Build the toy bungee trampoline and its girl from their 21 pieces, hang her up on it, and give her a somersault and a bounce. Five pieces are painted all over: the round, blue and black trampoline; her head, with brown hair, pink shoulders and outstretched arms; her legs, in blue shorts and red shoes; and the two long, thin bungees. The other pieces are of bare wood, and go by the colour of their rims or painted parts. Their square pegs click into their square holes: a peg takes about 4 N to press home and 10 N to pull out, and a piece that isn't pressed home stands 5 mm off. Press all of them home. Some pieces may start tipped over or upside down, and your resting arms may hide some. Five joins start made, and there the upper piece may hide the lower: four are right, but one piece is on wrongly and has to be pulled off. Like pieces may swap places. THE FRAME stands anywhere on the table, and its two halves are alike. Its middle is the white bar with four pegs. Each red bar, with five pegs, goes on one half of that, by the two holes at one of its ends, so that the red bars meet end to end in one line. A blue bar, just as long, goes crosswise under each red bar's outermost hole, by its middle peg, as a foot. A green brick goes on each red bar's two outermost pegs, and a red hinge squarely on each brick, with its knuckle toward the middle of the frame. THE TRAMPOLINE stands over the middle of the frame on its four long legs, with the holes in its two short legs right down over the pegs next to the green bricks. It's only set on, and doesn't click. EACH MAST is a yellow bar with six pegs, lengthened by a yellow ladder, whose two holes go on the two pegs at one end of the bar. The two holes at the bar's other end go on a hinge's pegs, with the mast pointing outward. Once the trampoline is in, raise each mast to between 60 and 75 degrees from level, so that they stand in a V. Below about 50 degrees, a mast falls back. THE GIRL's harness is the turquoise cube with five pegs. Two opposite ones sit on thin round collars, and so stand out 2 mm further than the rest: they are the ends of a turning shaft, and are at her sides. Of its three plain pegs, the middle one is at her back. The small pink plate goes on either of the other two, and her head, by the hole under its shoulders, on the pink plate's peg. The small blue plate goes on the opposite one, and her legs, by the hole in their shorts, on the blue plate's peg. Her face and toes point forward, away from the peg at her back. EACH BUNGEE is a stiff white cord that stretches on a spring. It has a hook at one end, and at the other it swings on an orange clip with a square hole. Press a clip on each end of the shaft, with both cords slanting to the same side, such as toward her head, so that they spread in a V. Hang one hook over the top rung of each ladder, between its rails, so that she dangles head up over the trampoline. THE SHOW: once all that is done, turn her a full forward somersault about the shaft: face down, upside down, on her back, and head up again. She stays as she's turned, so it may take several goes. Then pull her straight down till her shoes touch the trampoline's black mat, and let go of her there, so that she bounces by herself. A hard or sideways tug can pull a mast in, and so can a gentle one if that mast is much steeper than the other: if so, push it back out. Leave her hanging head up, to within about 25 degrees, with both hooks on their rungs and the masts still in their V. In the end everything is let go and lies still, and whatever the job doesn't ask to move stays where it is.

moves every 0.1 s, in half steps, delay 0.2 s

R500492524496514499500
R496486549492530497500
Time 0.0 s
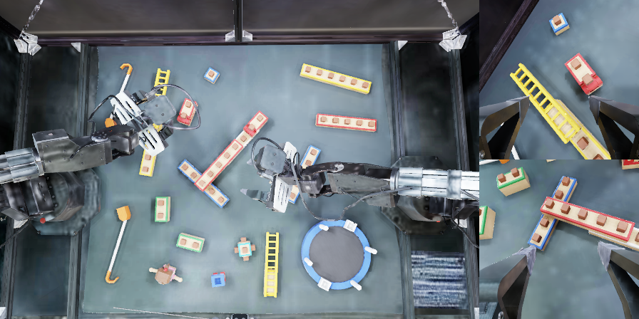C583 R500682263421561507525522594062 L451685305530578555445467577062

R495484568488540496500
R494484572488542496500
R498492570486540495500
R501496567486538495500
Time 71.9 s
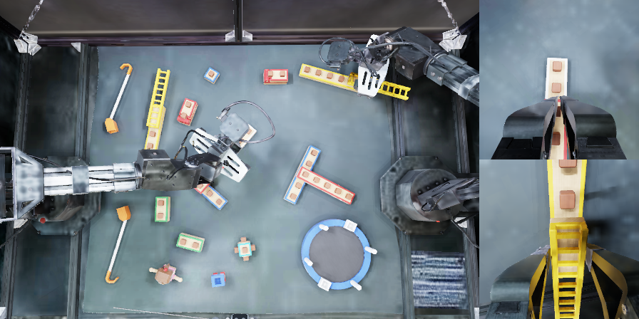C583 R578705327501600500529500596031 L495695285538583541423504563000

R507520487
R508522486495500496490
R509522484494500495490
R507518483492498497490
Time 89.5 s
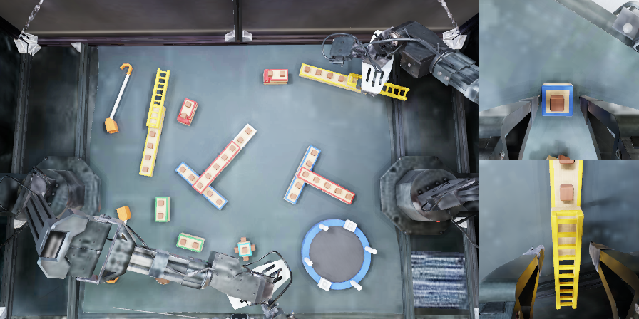C583 R578699326501600499529500596044 L510710197513597478587500550042

L496504499
L496504499
L491476506
L489450512
L476428505501486506500
L470412493500472507500
L462420487500464510500
L459434482502464511500
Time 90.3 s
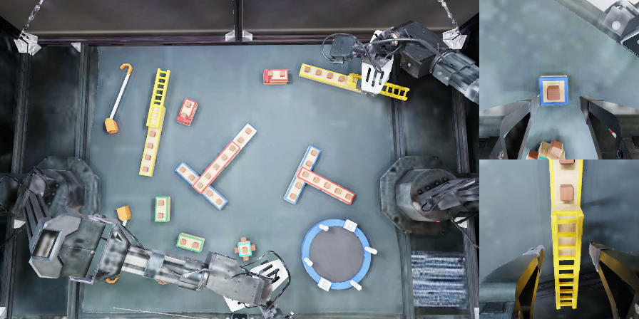C583 R578699326501600499529500596044 L508706198510597479586502551043

L457446481503462510500
L457450484505462511500
L458454487506462509506
L458456487504460508506
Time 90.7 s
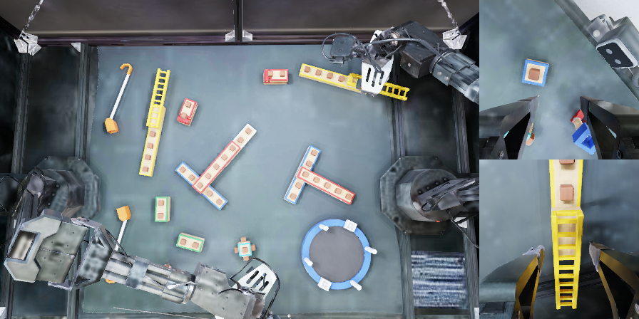C583 R578699326501600499529500596044 L500696196507598483568508573043

L459458488505460506506
L458460489505460506500
L459464492505460506500
L459466492506460505500
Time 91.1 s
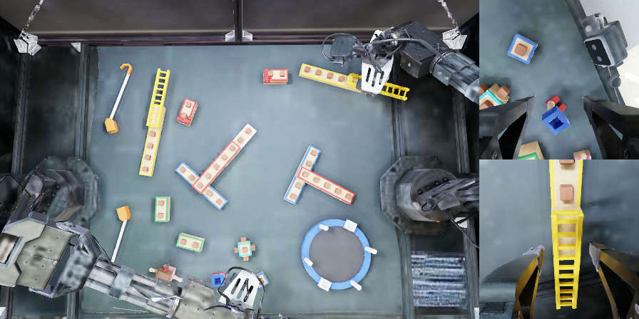C583 R578699326501600499529500596044 L493691193504599488546509588050

L460470493508460506505
L459470495508460506505
L462474495508462503500
L468478499507466500500
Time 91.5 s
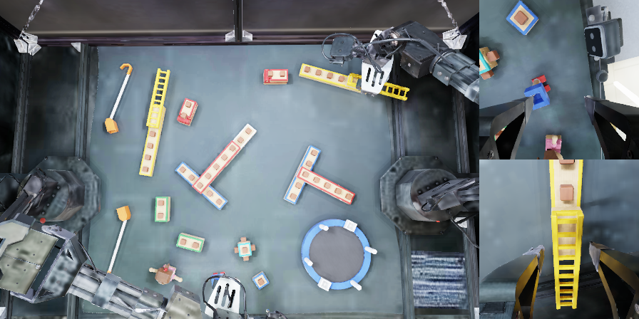C583 R578699326501600499529500596044 L486688191501600493522507597054

L474482498506474499500
L480488500504480501500
L483494503504484501500
L486496502504484498500
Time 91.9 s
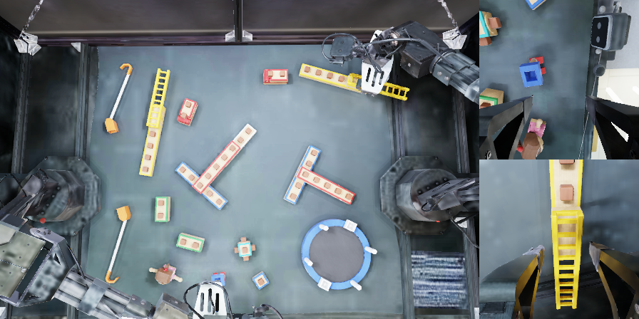C583 R578699326501600499529500596044 L480686190500600497502503600056

L486498499504484498500
L486498499504484498500
L490496500503488500500
L496492502501494498500
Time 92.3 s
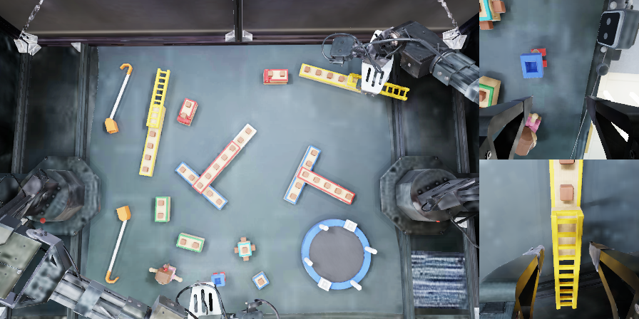C583 R578699326501600499529500596044 L478688190499600499493501600056

L499490504
L499490504
L500490503
L500488503
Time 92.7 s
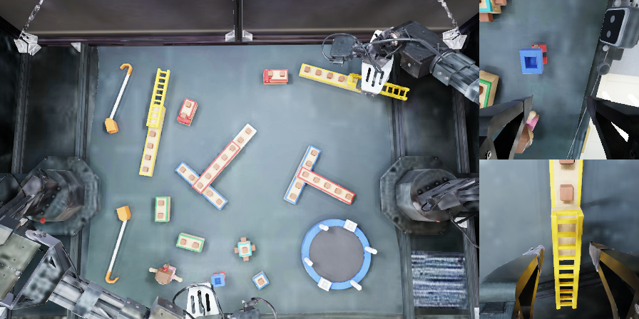C583 R578699326501600499529500596044 L477689190498600500489499599056

L500488503
L500488503
L500488503
L500488503
L500488503
L500486503
L500486503
L499490502
L499494502
L499494502
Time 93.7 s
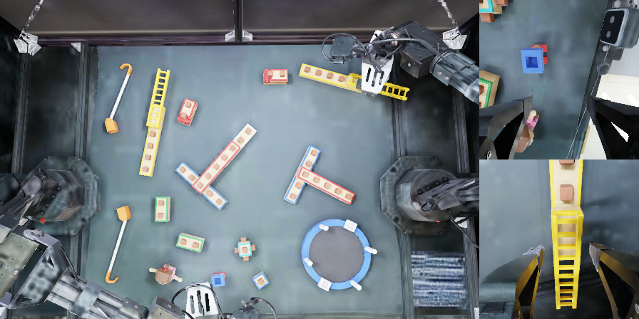C583 R578699326501600499529500596044 L477688190499600500489500599056

L500496500
hold
L500496500
L500496500
L500496500
L500496500
L500496500
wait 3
L511506518500502500500
L523514536500504500500
L530526551500506500500
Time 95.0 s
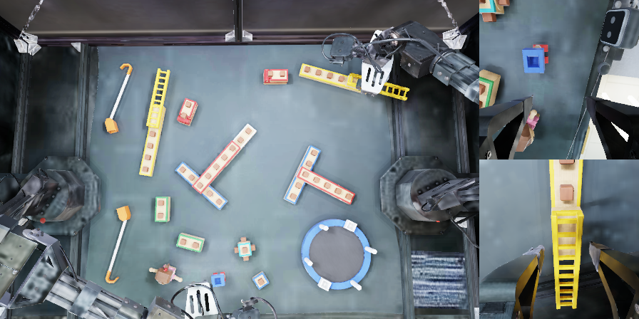C583 R578699326501600499529500596044 L477688191499600501488499599056

L533532556
L522530541
L511538523
L502544511
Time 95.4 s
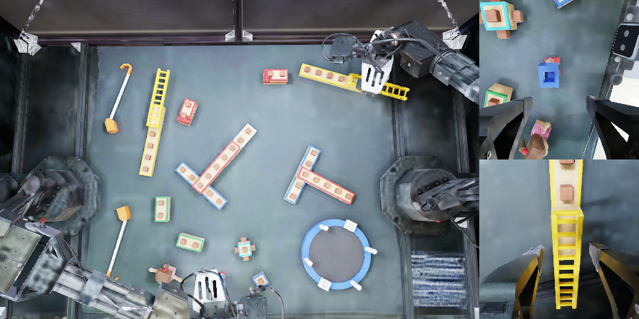C583 R578699326501600499529500596044 L481689197501600500491500600056

L501546506
L501534506
L498532506
L498532506
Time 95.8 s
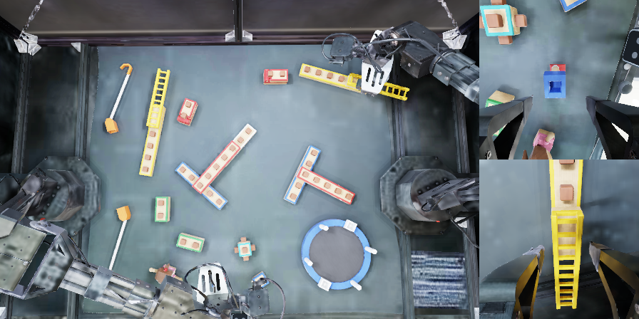C583 R578699326501600499529500596044 L482694198501600500491500600056

L498534506
L501534506
L499534504
L498532506
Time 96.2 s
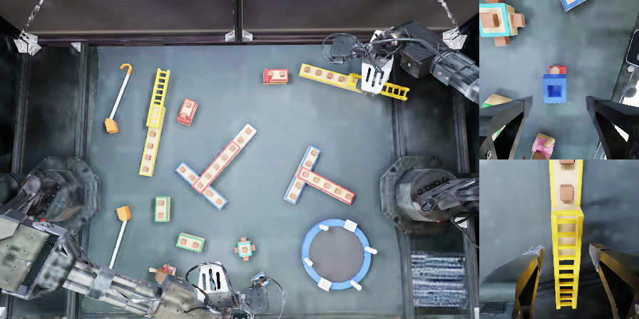C583 R578699326501600499529500596044 L482697198501600500491500600056

L498524506
L498520506
L498518506
L498518506
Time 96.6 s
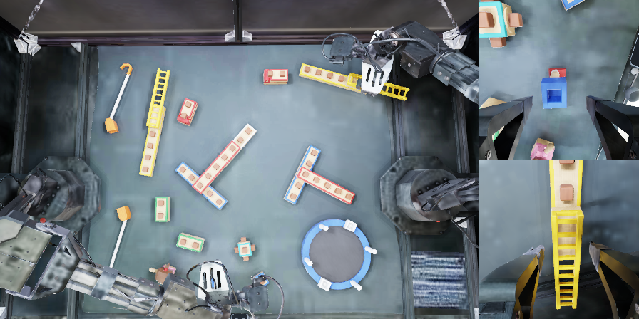C583 R578699326501600499529500596044 L482699198501600500491500600056

L498516506
L499516504
L499516504
L499516504
L499514504
L499514504
L501510506
L501506506
L500504503
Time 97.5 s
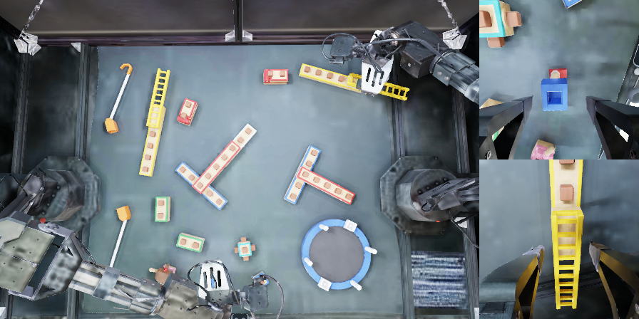C583 R578699326501600499529500596044 L482701199500600500491500600056

L502502504
L502502504
L500502503
L502502504
L502502504
L502502504
L502502504
L500502503
L502500504
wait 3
L499500502500500500460
L500500500500500500460
L499500502500500500460
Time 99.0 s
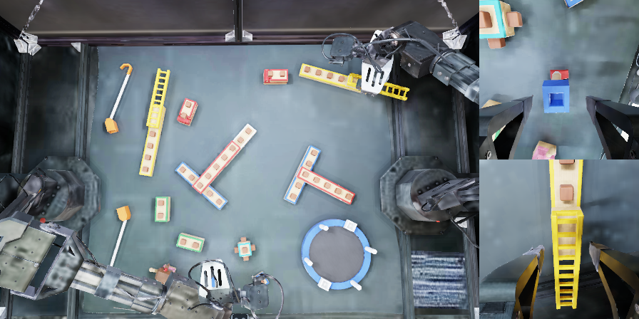C583 R578699326501600499529500596044 L482701199500600500492500600056

L500500500500500500475
L499500502500500500476
L500500500500500500476
hold
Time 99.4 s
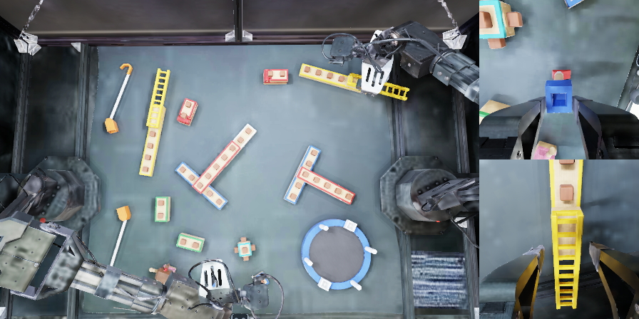C583 R578699326501600499529500596044 L482701199500600500492500600025

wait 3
R473472490491492506500 L496462512506502499490
R446446483485484511500 L491422523512502501490
R423448476480480518500 L491414540520502500490
R418464470479478519500 L490422552527500497490
R436482476482484514500 L492446541524500498490
R436490473482484514500 L493460544527500497490
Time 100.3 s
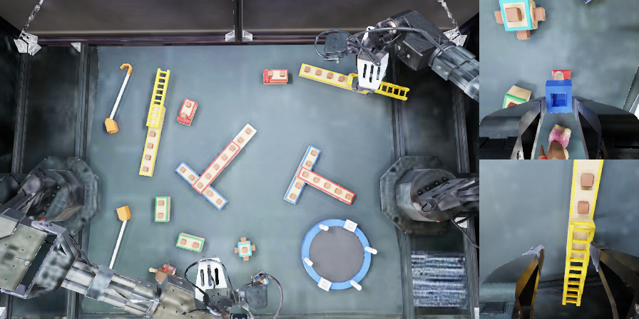C583 R569692323495599490521511597044 L480693205497599510493490599025

R430490471480480518500 L492466549530500497490
R442492475484482515500 L495470538524500495490
R437492471481482516500 L493472540526500494490
R429492468480480518500 L490474547532500496490
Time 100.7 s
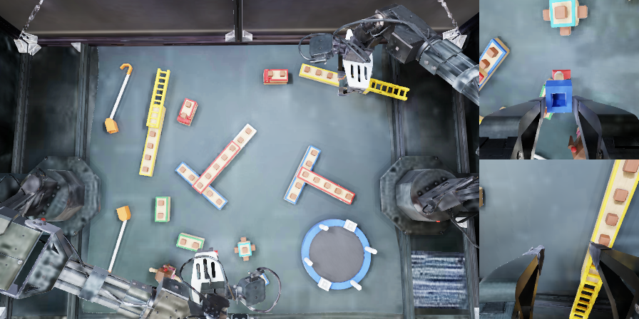C583 R558690319487597479510523597044 L478688214496596527494473596025

R441492472484482515500 L490478537527500497490
R441492469484482518500 L491478540527498497490
R433490466480480520500 L492478549532498496490
R446492473485484517500 L495480538525498496490
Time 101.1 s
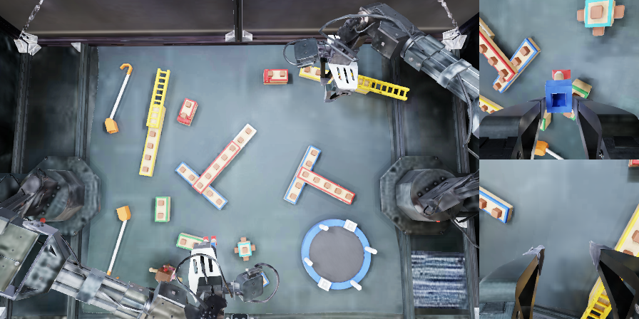C583 R549688314482593468499532595044 L478686221497591541494459591025

R441492465484482518500 L496480536528500496490
R434488462482480521500 L495478544534500495490
R448490470485482517500 L495482534528500496490
R446490466484482518505 L495482534529500494490
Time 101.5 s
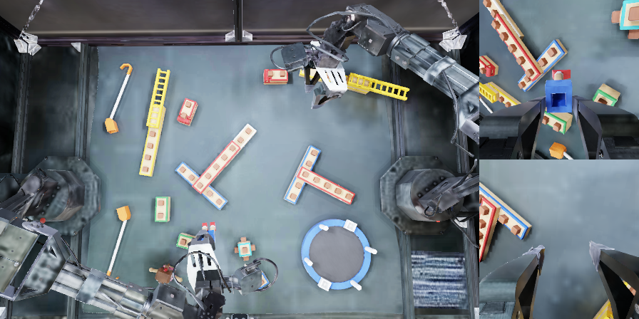C583 R539687309476587456484541590044 L477682230498582557493443582025

R439488461482480521505 L496480539535500493490
R452488468485484517500 L497484528526500494490
R448486462483482520500 L499482529529500494490
R439484458481480526500 L501478536537502493490
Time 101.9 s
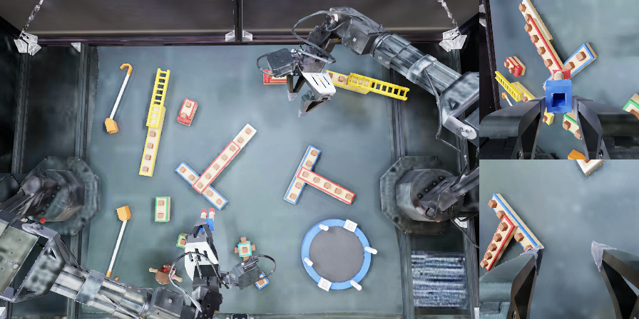C583 R531685304472580447472546584049 L477680236500573569491432572025

R455488467486484519500 L501484526528502496490
R453486463486484519500 L502482524529502494490
R445482457481482523500 L504478528534502490490
R436478449477478528505 L505474531541504488490
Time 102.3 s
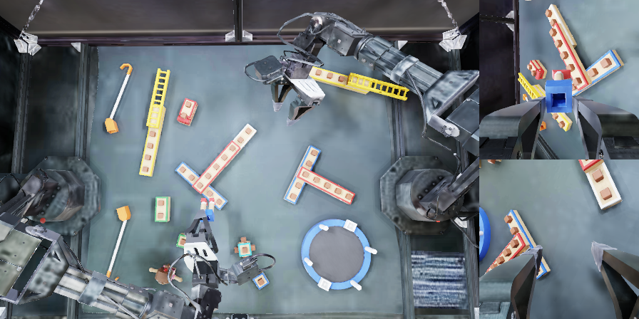C583 R522683297470571436457549575049 L477676242502559581490420559025

R434478442478476531505 L507472527544506487490
R436476441476478532500 L509472521544508487490
R438476443476478532500 L511470518544510487490
R441476445475480534500 L515474513542512486490
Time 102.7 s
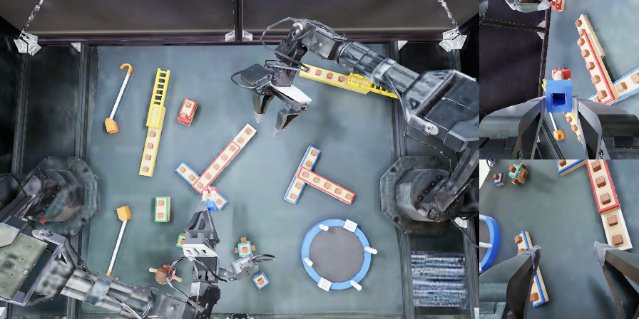C583 R512681289468558425441550563053 L479672248507539592487409540025

R442476443475480534500 L515478511541512485490
R445474443475482534500 L516484505541516485490
R448474442475482534500 L519488501541516485490
R454474441476484532500 L520512500535518486490
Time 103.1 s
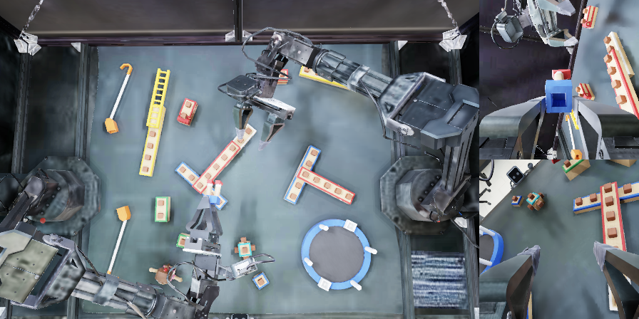C583 R502678280469540414425545548053 L481669251515516598482403518025

R459476448478486531500 L518530499529516487490
R468480459482490524500 L514534498523514492490
R475484467486492519500 L507518497514508495490
R481486469488494516500 L501504498508504496490
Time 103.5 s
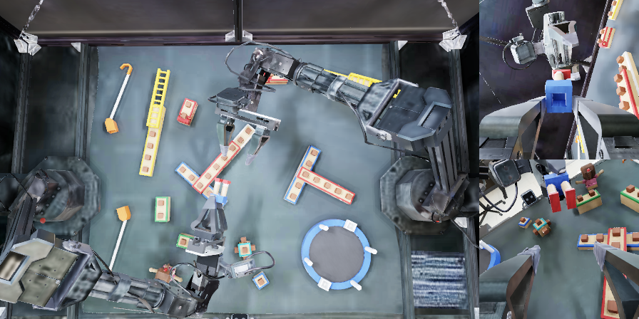C583 R494675271471523407414536536053 L485672252524496597477403502025

R484488471492496514500 L500498497504502495490
R486488475493496513500 L498496499
R488490479493496510500 L498496499
R489492482494498508500 L498496499
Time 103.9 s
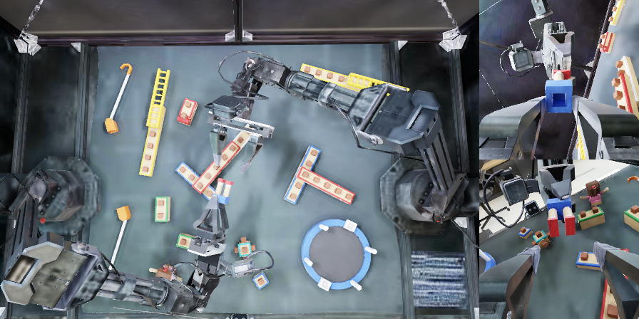C583 R491674266472516405410531531053 L486674252526492596476403499025

R489490482494498508500 L498496499
R489490482494496508500 L497496498
R490490483496496509500 L497496498
R494490491497498508500 L498496499
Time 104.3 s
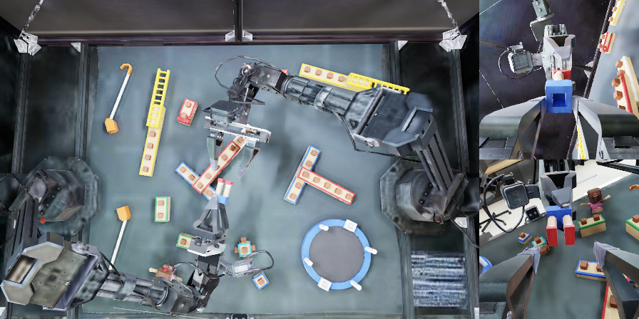C583 R490673264473513405409529530053 L486674252526492596476403499025

R496490495
R498492496
R500492497
R500494497
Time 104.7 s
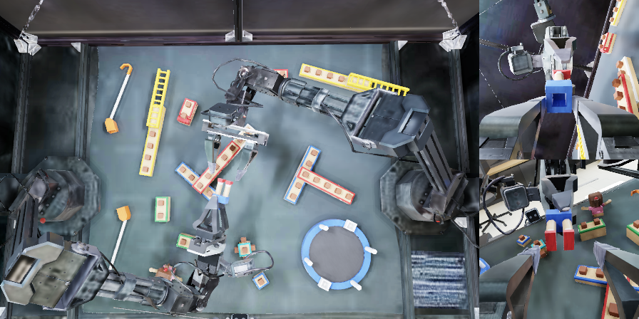C583 R489673262474511404408527528053 L486674252526492596475403498025

R500494497
R500494497
R500494497
R500494497
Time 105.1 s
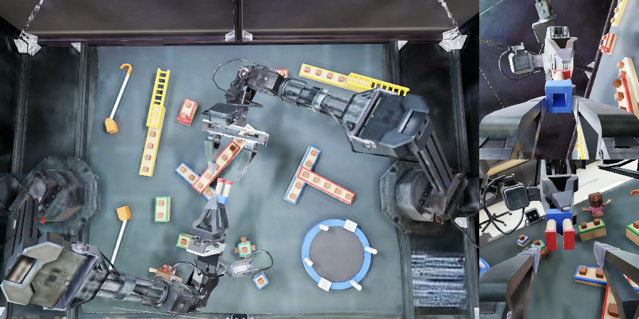C583 R489673262474511404408527528053 L485673252527491596475403498025

R500494497
R500496497
R500496497
R500496497
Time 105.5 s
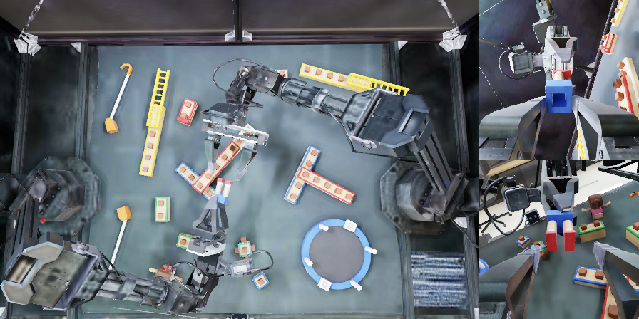C583 R489673262474510404408526528053 L485673252527491596474403498025

R497492480
R496488465499500502500
R498488469
R496484468500500503500
R497482470499502504500
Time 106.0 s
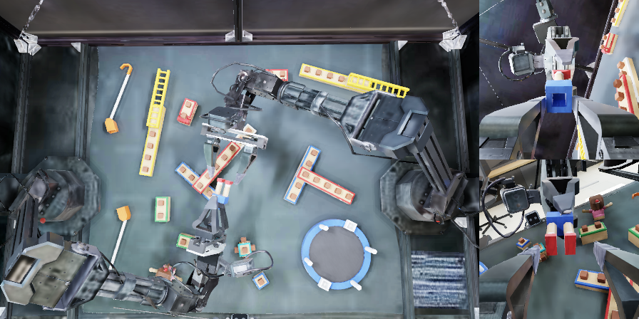C583 R488673259474509404408527528053 L485673252526491596474403498025

R497484473
R498484479
R497486483
R497486483
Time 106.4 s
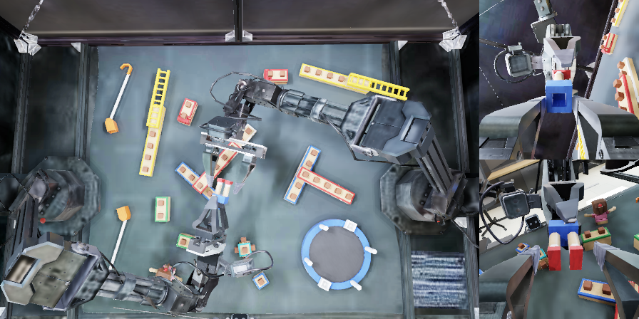C583 R487673254473508404408527528053 L485673252526491596474403498025

R497486483
R498486479
R497486480
R497486483
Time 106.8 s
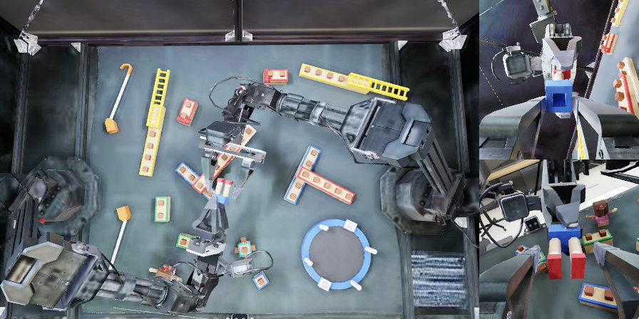C583 R487673252473508404408527528053 L485673252527491596474403498025

R500486490
R502484494
R501484498
R500484497
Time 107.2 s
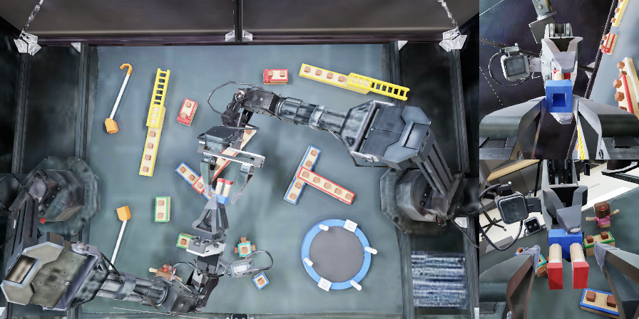C583 R486673250473508404408527528053 L485673252527491596474403498025

R500486497
R501486498
R501486498
R501486498
R501486498
R501486498
R501486498
R501488498
R501494498
hold
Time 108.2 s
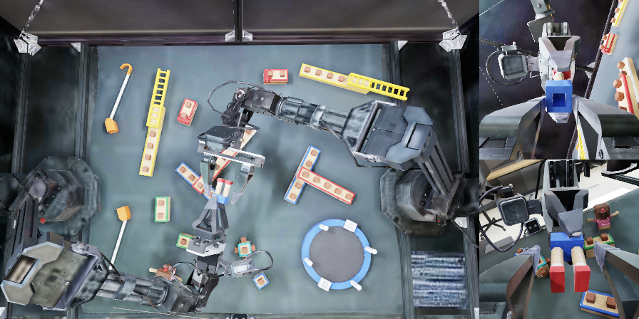C583 R486672250473508404408526528053 L485673252527491596474403498025

hold
hold
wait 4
R500500500500500500460
R500500500500500500460
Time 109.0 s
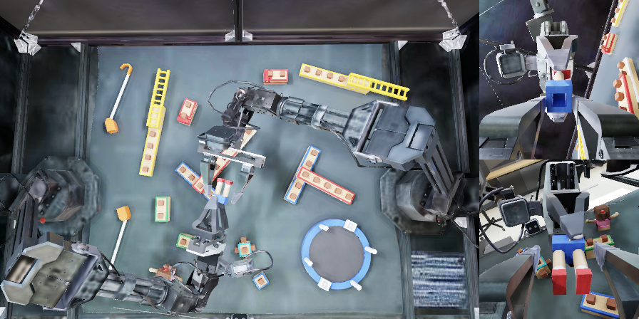C583 R486672250473508404408525528053 L485673252527491596474403498025

R500500500500500500460
R500500500500500500470
R500500500500500500471
R500500500500500500471
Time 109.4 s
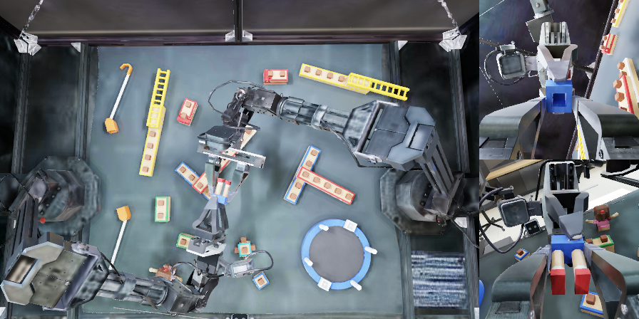C583 R486671250473508404408525529030 L485673252527491596474403498025

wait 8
L500500500500500500520
L501502498500502500520
L496502482500500500516
L492502467
L492502460
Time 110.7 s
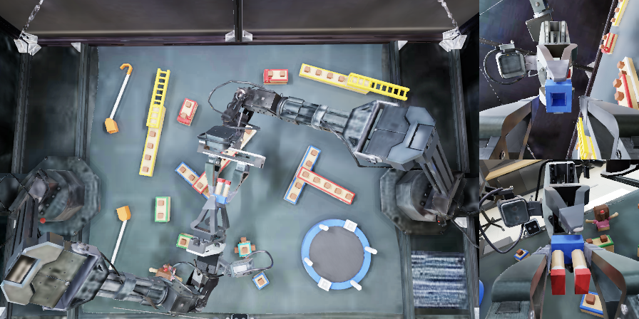C583 R486671250473508404408525529030 L485673252526491596475403498042

L495506462
L498506469
L499506474
L499504477
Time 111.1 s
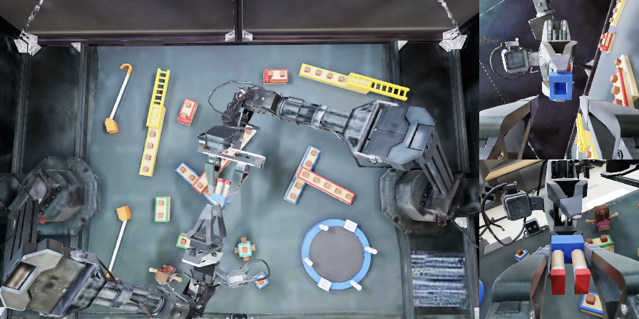C583 R486671250473508404408525529030 L483673247526491596474403498043

L499506477
L500504480
L500504480
L501504486
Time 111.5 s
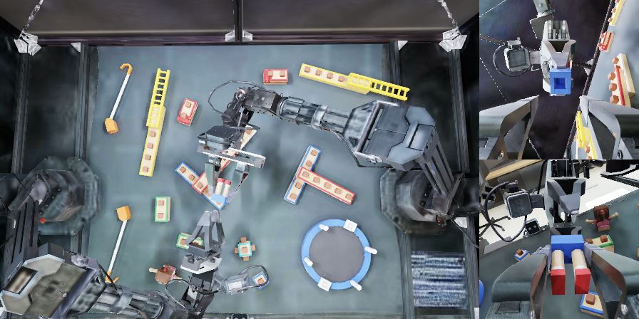C583 R486671250473508404408525529030 L482674243526491596474403498043

L503504490
L502502494
L504502495
L504502495
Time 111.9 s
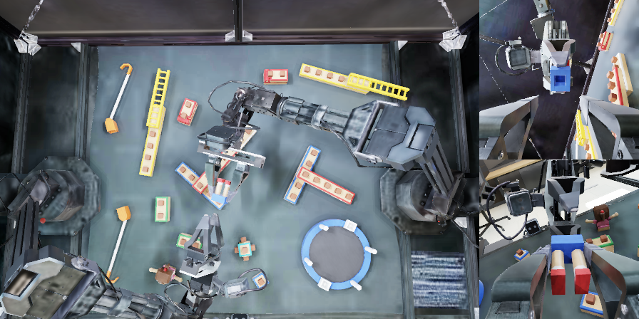C583 R486671250473508404408525529030 L482674242526491596474403498043

L504502495
L502502497
L502500497
L502500497
L502500497
L502500497
L502502497
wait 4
L477484498
L451466499
L450462498497500500500
L437470501
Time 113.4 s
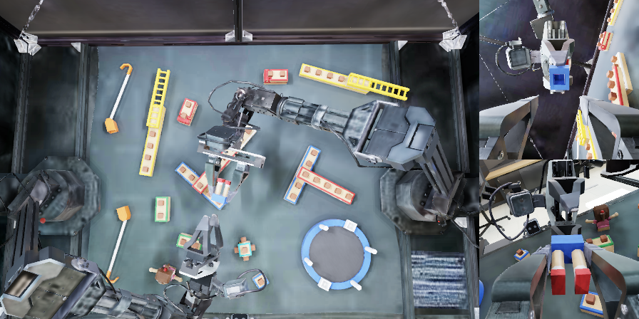C583 R486671250473508404408525529030 L482674241527491596475403497043

L425480508
L430486508
R503490485503496492490 L427488511
R510480470507492483490 L420490518
